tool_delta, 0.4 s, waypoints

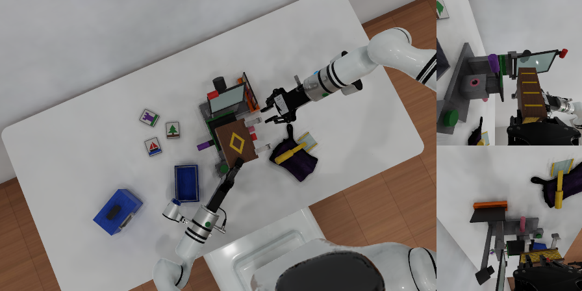R 132 887 183, -59 77 -24, 38 0 -92, 23. L 56 929 62, 50 -2 86, 6 -100 -6, 40. Camera 1087, 1 99 12, 100 -1 0

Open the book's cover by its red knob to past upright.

R500500501500500500499 L513483508502502493484
